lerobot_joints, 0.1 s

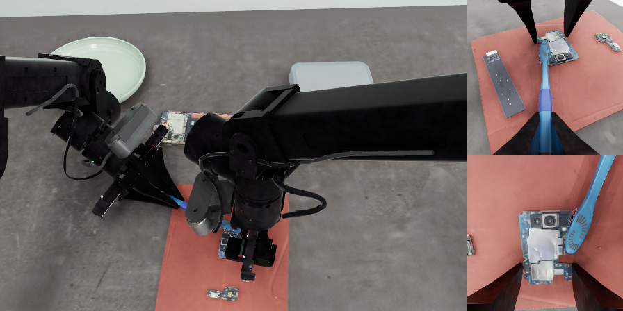R joints 50 113 80 -55 2 -25, 245 -35 15, -1 0 -100, 96 -27 -1, 42. L joints -13 133 96 -75 55 122, 323 80 24, -44 -74 -51, -85 52 -2, 9. Camera -75 21 612, 63 -5 -78, -7 -100 0
{"right_j1.pos": 49.9, "right_j2.pos": 113.0, "right_j3.pos": 79.8, "right_j4.pos": -55.2, "right_j5.pos": 2.1, "right_j6.pos": -25.5, "right_grip.pos": 48, "left_j1.pos": -12.8, "left_j2.pos": 133.3, "left_j3.pos": 96.1, "left_j4.pos": -75.4, "left_j5.pos": 55.3, "left_j6.pos": 121.7, "left_grip.pos": 11}

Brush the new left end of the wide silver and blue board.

{"right_j1.pos": 49.9, "right_j2.pos": 113.0, "right_j3.pos": 79.8, "right_j4.pos": -55.2, "right_j5.pos": 2.1, "right_j6.pos": -25.5, "right_grip.pos": 42, "left_j1.pos": -12.7, "left_j2.pos": 134.2, "left_j3.pos": 97.2, "left_j4.pos": -76.0, "left_j5.pos": 55.6, "left_j6.pos": 121.9, "left_grip.pos": 0}
